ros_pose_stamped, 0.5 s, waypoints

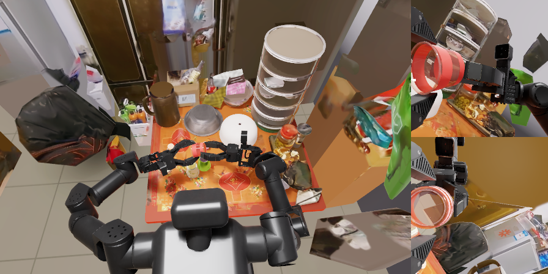R 472 -25 240, 24 97 -5, 87 -23 -43, 83. L 482 2 231, 35 -94 0, -47 -18 -86, 74. Camera -142 -22 1224, 57 -2 -82, -6 -100 -2
right_pose: {position: {x: 0.4725, y: -0.0253, z: 0.2399}, orientation: {x: -0.653, y: -0.312, z: -0.436, w: 0.534}}
right_gripper: {position: 0.0828}
left_pose: {position: {x: 0.4815, y: 0.0025, z: 0.2309}, orientation: {x: 0.301, y: -0.639, z: 0.705, w: 0.061}}
left_gripper: {position: 0.0739}

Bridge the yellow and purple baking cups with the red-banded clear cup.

right_pose: {position: {x: 0.4758, y: -0.0123, z: 0.2402}, orientation: {x: -0.652, y: -0.311, z: -0.437, w: 0.537}}
right_gripper: {position: 0.0665}
left_pose: {position: {x: 0.4816, y: 0.0026, z: 0.2308}, orientation: {x: 0.301, y: -0.639, z: 0.705, w: 0.061}}
left_gripper: {position: 0.0728}
